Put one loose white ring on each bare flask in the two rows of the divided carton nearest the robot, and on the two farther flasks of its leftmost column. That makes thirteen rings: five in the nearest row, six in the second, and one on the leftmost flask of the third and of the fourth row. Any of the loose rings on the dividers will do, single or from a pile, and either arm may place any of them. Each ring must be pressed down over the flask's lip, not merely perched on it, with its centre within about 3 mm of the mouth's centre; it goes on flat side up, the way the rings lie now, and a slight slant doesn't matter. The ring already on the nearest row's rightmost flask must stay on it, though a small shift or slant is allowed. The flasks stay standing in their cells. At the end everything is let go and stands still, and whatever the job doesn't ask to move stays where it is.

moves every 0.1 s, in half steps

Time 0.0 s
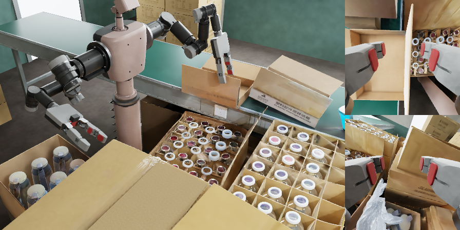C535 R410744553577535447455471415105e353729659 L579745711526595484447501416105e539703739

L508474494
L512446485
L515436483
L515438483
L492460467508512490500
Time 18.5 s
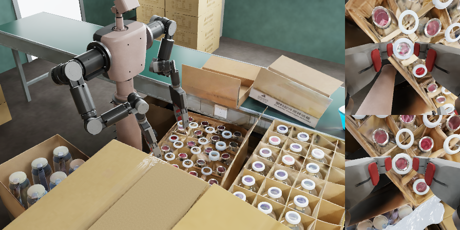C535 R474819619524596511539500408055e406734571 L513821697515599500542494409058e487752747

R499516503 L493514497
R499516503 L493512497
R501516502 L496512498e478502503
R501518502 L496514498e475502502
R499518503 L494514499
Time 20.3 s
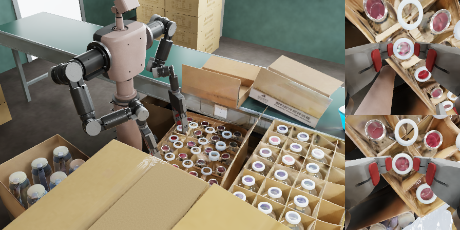C535 R474828619524596511539500408055e403737573 L511829696515599500542493409059e481753749

R500496500500500500517 L500496500500500500516
R500498500500500500518 L500498500500500500516
R500488500500500500506 L499490498500500500505
R500480500 L500480500
R503470501 L500470500
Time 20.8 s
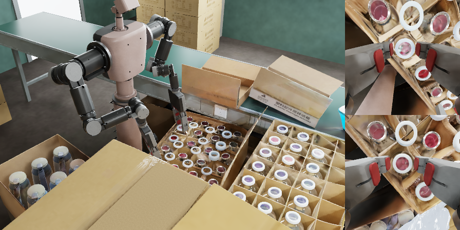C535 R474826619524596511539500408072e404737573 L511827697515599501542494409071e481753748

R502462499 L499462498
R511468502 L522460493501502494500
R518478505 L545462489505506489500
R530482509500504500500 L577468482510508483513
R541486514 L601472478513508479514
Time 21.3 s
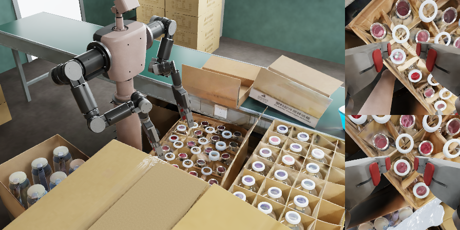C535 R479819621524597510538500407072e410733574 L523816695525597505538496407082e487748739

R546490517500504500500 L614482479513508477515
R549492515 L619488475513510477511
R546496515502502499500 L607496480513510479515
R539500512502504499500 L597500483511508481511
R528504510e526480509 L571506488508506487500
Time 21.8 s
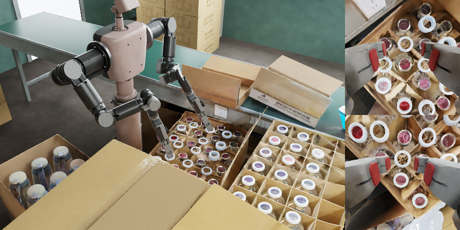C535 R490818624525596510535501406072e418730580 L551815688543589512529499404106e499742733

R522506507e519480504 L552510491506504491500
R510510500 L528514498504502495500
R501516502 L507516500
R500510500 L500510500
hold
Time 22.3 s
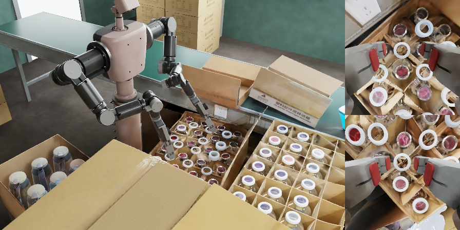C535 R492820625525596510534501406072e420729581 L556818687546588514527501404106e501740732

hold
hold
L502504503502500499467
L503510508501500497467
L501518504
L499528503
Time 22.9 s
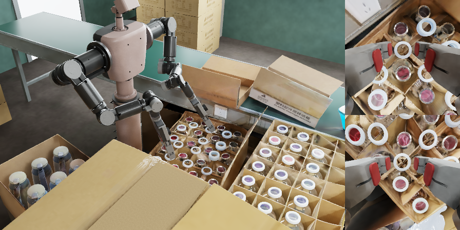C535 R492820625525596510534501406072e420729581 L556821688547587514527501404073e501741733

L501526502
L500520500
L498516501
L498512501
L501506502
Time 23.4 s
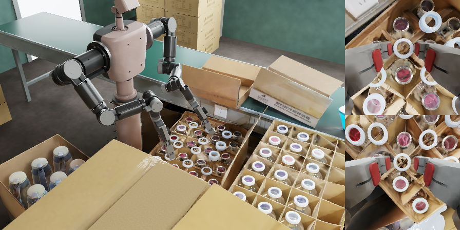C535 R492820625525596510534501406072e420729581 L556825688547587514527501404072e501742734

hold
hold
hold
hold
hold
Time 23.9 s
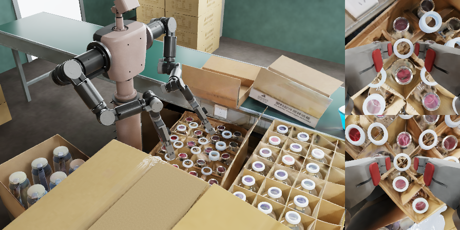C535 R492820625525596510534501406072e420729581 L556826688547587514527501404073e501742734

hold
hold
hold
hold
hold
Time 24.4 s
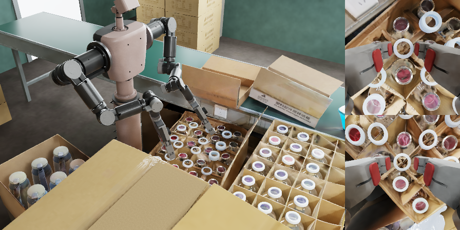C535 R492820625525596510534501406072e420729581 L556826688547587514527501404071e501742734

hold
hold
hold
hold
hold
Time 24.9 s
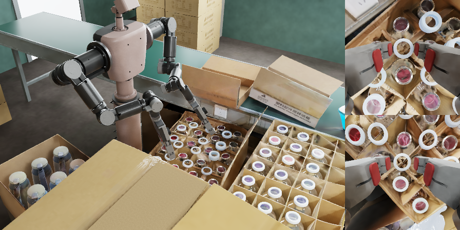C535 R492820625525596510534501406072e420729581 L556826688547587514527501404071e501742734

hold
hold
hold
hold
hold
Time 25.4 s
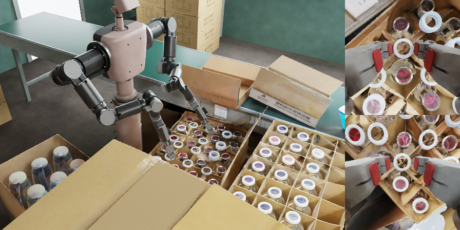C535 R492820625525596510534501406072e420729581 L556826688547587514527501404070e501742734

hold
R501512502498502501500 L500500500501500502486
R504522502 L500500500500500500484
R502524503 L500500500500500500505
R500524500
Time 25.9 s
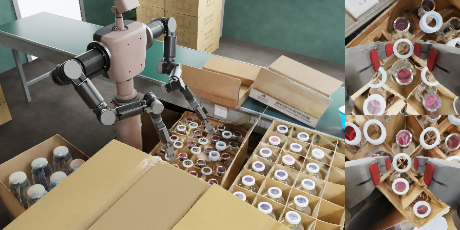C535 R493824625525597509534500406072e420729582 L556826689547587514527501404054e501742734

R497520499
R498514501e503494493
R500506500500500500483e504490492 L498496497
R499502496500500500483 L497494495
L498486497
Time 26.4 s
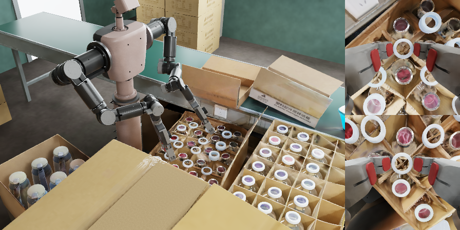C535 R493827625525596509534501406052e420729582 L556825689547587515528502404055e501741733

L500478500
R500498500 L502472499
R500496500 L501470497
R500488500 L523472492e506490491
R500478500 L545474489500504500500
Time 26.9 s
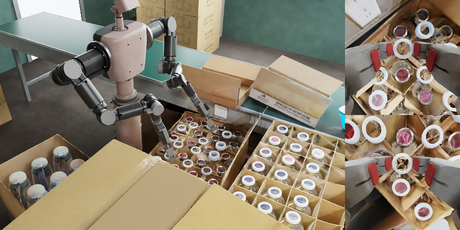C535 R493825625524596510534501406054e420728581 L559818687546587514527501404055e503739731

R502472499 L571480483498508501500
R502468499 L589488478498510501500
R492468524500496500500 L603492481500512500500
R486468548500492500500 L609496479500516500500
R479482569500488500500 L600500483500516500500
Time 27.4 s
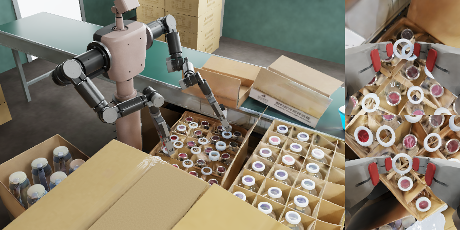C535 R491817632524597510538500407054e422727583 L584816681547588507514501401055e516731731

R473496581500486500500 L587504489502518499500
R478508568500488500500 L565508492502514499500
R485518549500492500500e497520531 L547512497500510500500e529480507
R491518523e492520520 L526514499e520490508
R497516507 L511516502
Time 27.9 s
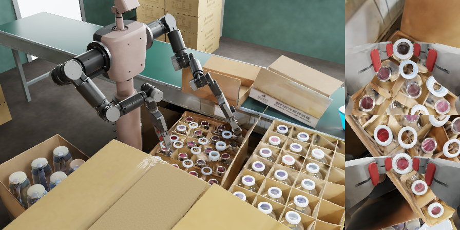C535 R486820645523597512544501410054e423730590 L597819680548588503504502400055e523725732

R498510501 L504508502
R498502501
hold
hold
R500506500 L503508498
R500510500 L505514497
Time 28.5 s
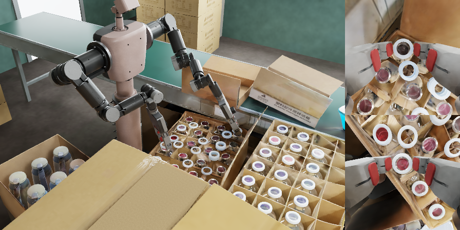C535 R487821645523597512544501410054e423730590 L598821680548588503503502400055e523725731

R500512500 L506514498
R500512500 L505514497
R500512500 L502514499
R500512500 L500514500
R498512501 L500516500
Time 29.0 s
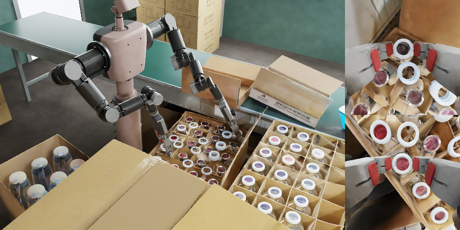C535 R487825645523597512544501410054e422731591 L599825680548588503504502400055e523723730

R498512501 L500514500
R500510500 L500512500
R500510500 L500512500
R500508500 L500510500
R500500500 L500500500
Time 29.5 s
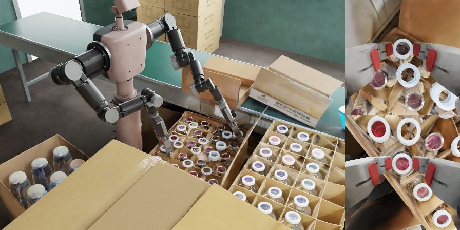C535 R487827645523597512544501410054e422732591 L600826679549587503504501400055e522722728

R500500500 L500500500500500500500
L510488500
L503496501
hold
hold
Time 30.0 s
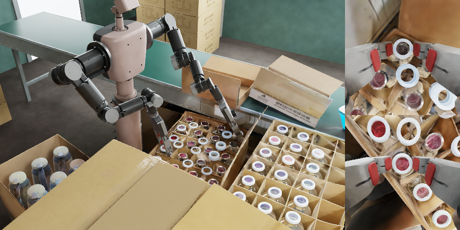C535 R487827645523597512544501410054e422732591 L600825679549587503504501400055e522722729

hold
L500488500
L500476500
L482468498
L461462495502500499500
L476484497
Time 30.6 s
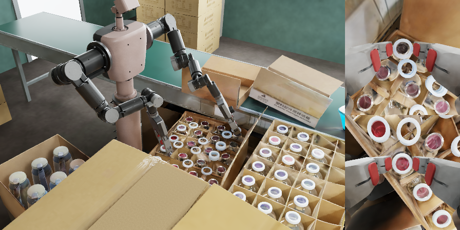C535 R487827645523597512544501410054e422732591 L596819679549587504505502400055e522725731

L496506498
L501506502
hold
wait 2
L506506501
L512510504
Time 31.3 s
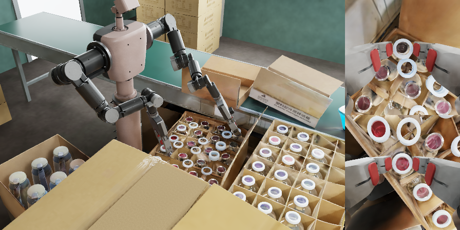C535 R487827645523597512544501410054e422732591 L596820679549587504504502400055e522725731

L513510505
L512510504
L511512505
L507508503
L503510501
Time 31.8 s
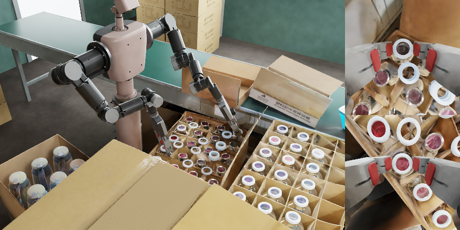C535 R487827645523597512544501410054e422732591 L599823680550587504504503400055e522724730

L499514498
L500516500
L500516500
L500512500
L500510500
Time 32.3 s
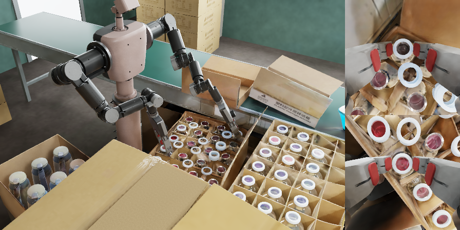C535 R487827645523597512544501410054e422732591 L599827680549587504504503400055e522723729

L500510500
L500510500
L498506501
L500500500
hold
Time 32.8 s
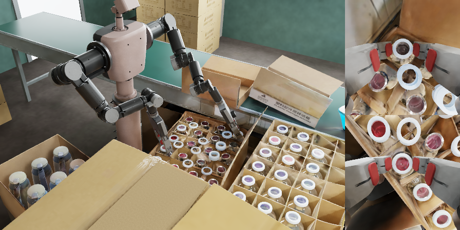C535 R487827645523597512544501410054e422732591 L600827680550586504504502400054e522723728

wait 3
R500498500 L500498500
L498496501
R500498500500500500519 L500498500500500500519
R500496500500500500519 L500500500500500500520
R500488500500500500505 L500488500500500500507
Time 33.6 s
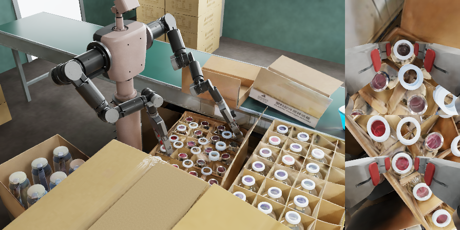C535 R487827645523597512545500410071e422732591 L600827681550586505505503400072e522723729

R500480500 L499480498
R500470500 L500470500
R502462499 L500464500
R510466479500504500500 L473466499499496498500
R516472460500506500500 L447468500499492496500
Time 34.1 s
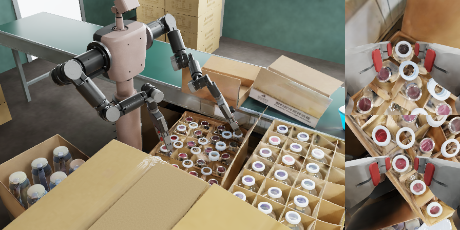C535 R488819642523597512543501410071e423729589 L596818681551586506507502400072e521727731

R521478435498508501500 L417476503499488496512
R528482416498510501500 L396480503499486496512
R531486407498512501500 L383488509498486497515
R530490402499512503500 L375492515499484498513
R530492402499512503500 L375498526498482501515
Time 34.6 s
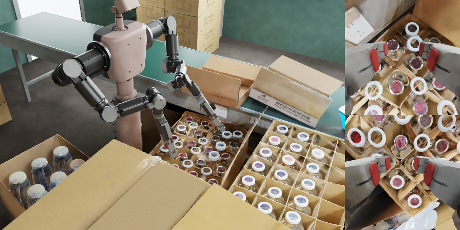C535 R495815619522597509534501406071e423723580 L567814684552584513523501403099e506737731

R532494401498514501500 L379498531498482504511
R533498403498512501500 L382504543498482508500
R532500401499512503500 L384508550497482509500
R528502413501512502500e510458479 L401512553497484509500e435532522
R523502424501510502500e512458485 L416516547495486511500e442528525
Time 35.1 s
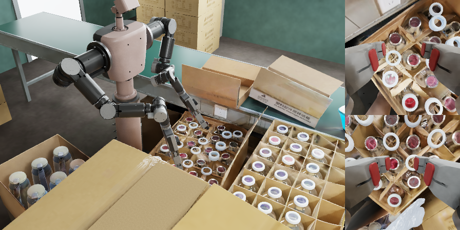C535 R503815594521598506524501403071e424715574 L538815697544588518539500408106e490745734

R517504440498508501500 L438522540497488509500
R515508458498506501500 L457524529500492507500
R509510482 L478520515
R501512497 L495516503
R501508502 L500508500
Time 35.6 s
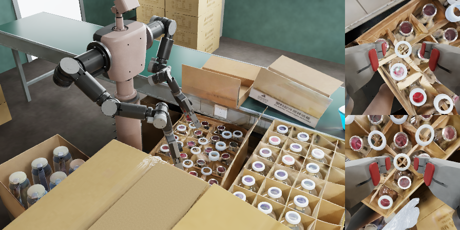C535 R506818586521598505521500402071e426711575 L530819701539590519543501410106e485748737

hold
hold
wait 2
R503512501 L501506502498500501465
R503526501502502499500 L506510501498498501465
R501528502 L504516502
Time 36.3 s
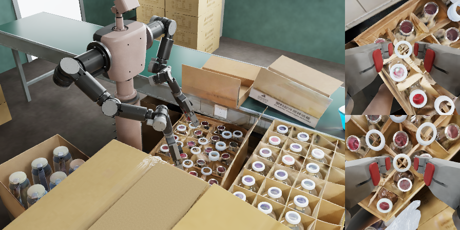C535 R506822586521598505520501402071e427711575 L530821701538590519544500410070e485748738

R498526501 L500520500
R500518500 L500520500
R500512500e507490503 L498522501
R500506500500500500484e504488499 L499518503
R498502497500500500484 L501512502
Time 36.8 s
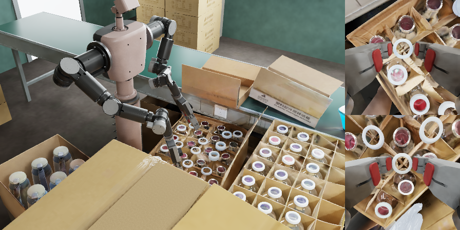C535 R506825587521598505520501402056e427711576 L531826701539590519544500410072e485749739

L500506500500500500485e487500502
L500502500500500500484e486500500
R500498500
R500496500
R500488500 L500498500
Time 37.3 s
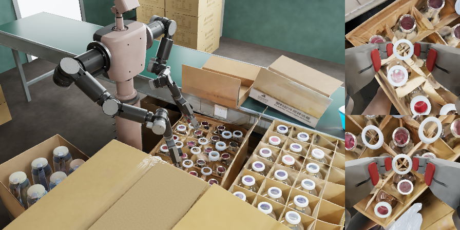C535 R506825587521598505520501402055e427711575 L531827702538590519544500410056e484749739

R501480502 L500496500
R500472500 L500488500
R500466500 L500478500
R486476493500498500500 L500472500
R471486489500496500500 L499468498
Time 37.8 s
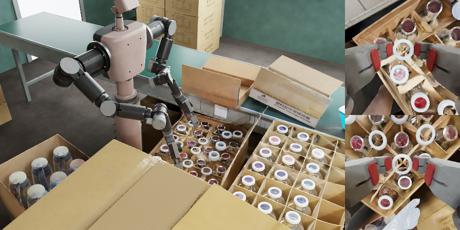C535 R505818586522597506521501402055e425711572 L530823703538590520545501410056e484748739

R453494481498494501500 L522472504500506500500
R443496476498492501500 L545480513500510500500
R443500476500492500500 L562490523499510498500
R447502478500494500500 L572494524499512498500
R457504483 L561500522500510500500
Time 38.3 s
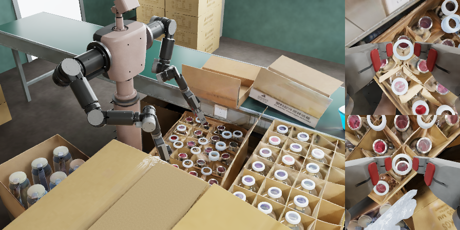C535 R491817581521598507527501404055e412716562 L544818706540590516535500406056e491750744

R469506487500496500500 L546506517500508500500
R484510494 L524510510
R494516499 L509514503e491502504
R498510501 L503508501e489502498
hold
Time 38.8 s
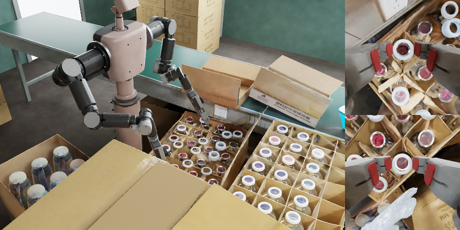C535 R487820579521598507529501404055e409718560 L549820708541590514533500405056e493751747

hold
hold
R501506502 L501508502
R503512501 L504514502
R504514502 L505516504
R504514502 L505516504
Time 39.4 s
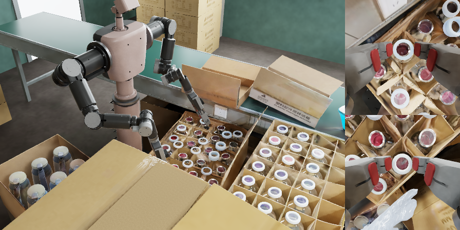C535 R488822580521598507529501404055e409719561 L550823708541590514532500405056e493752748

R501514502 L502516503
R500514500 L502516503
R500514500 L501514502
R500512500 L501514502
R498510501 L501512502
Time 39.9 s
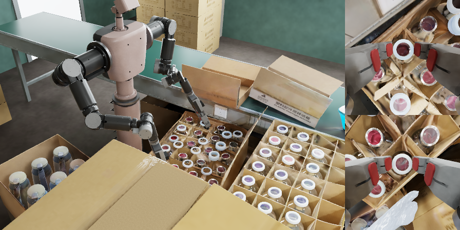C535 R488826580521598507529501404055e409720562 L550827708541590514532500405056e493752749

R500510500 L500510500e489500498
R500508500 L500508500e488500496
R498506501 L498508501
R498504501 L498504501
hold
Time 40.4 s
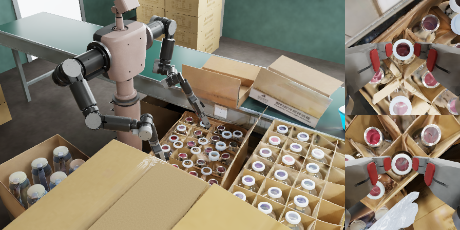C535 R488827580521598507529501404055e409721562 L551829708541590514532500405055e492752749

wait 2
R500498500 L500498500
hold
R500498500500500500518 L500498500500500500518
R500496500500500500518 L500496500500500500519
R500486500500500500505 L500488500500500500505
R502478499 L500480500
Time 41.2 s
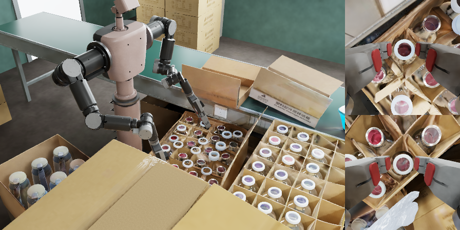C535 R488825580520598507529501404071e410720562 L550827709541590515533501406071e492752748

R502470499 L502470499
R502462499 L501462497
R518470517501500497500 L497464471499494503500
R536478536501502494500 L492470445496488505500
R554484558503502491500 L488474414493496512512
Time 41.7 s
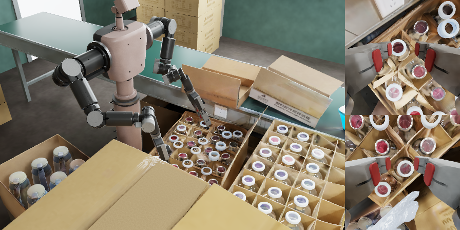C535 R493818585523597508528501404071e413718563 L549819701537592515537500407076e494747739

R567490571504500488500 L484480395493506519512
R574494580504500488500 L485486382493522522514e562438441
R578498583505500489500e542512559 L485490378493534522513e572432453
R570500576503500491500e538508556 L493492394497538514515
R560504571503500491500 L493496404497538509511
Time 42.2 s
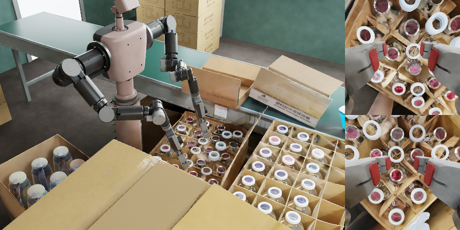C535 R511817603533594510527501404071e422720574 L545818673523597504514501401101e505732725

R544508550503500493500 L492504428498526504500
R532512536502500496500 L495508450502516499500e518456473
R516514520 L498512475502508499500e518472488
R502514506 L506512498
R500508500e500494493 L503506501
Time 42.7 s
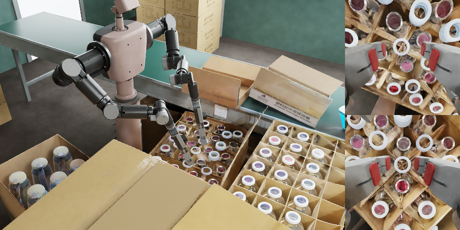C535 R519821612536592512528501404071e426720581 L543820661521598501500501400106e509723720

Re500492490
hold
hold
hold
R499514498501502497500 L502506503500500500467
R498528497 L504512507499500498467
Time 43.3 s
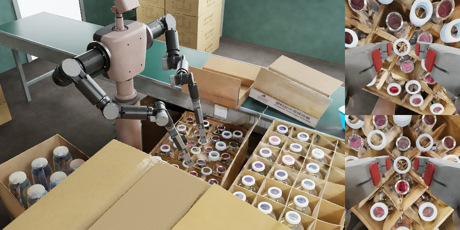C535 R519823612537592512527501404071e425720580 L543821661521598500500501400071e509723720

R496530498 L503518505
R497526499 L499524503
R498518501 L501524502
R500512500 L501522502e508496502
R500506500500500500484 L500516500e508496502
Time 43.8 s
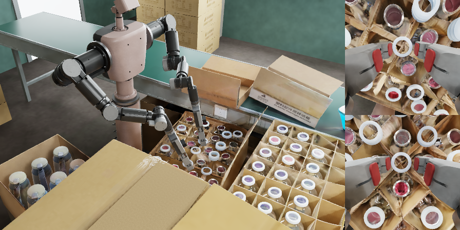C535 R518828611537592511527501404065e425722581 L543827662521598500500500400072e509725721

R500502500500500500484 L501512502
L500504500500500500484
Re504492495 L500502500500500500482
R501498502e503490493
R499498498 L500500500500500500505
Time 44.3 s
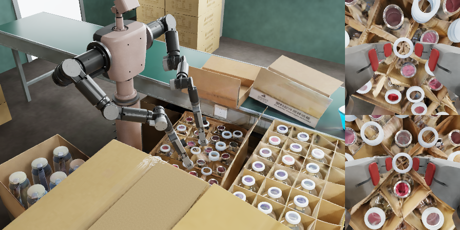C535 R518828612537592512527501404055e425721581 L543828662522598500499500400055e509725721

R500486500 L500498500
R500478500 L500494500
R500472500 L500486500500500500505
R500466500 L500480500
R494474499 L500472500
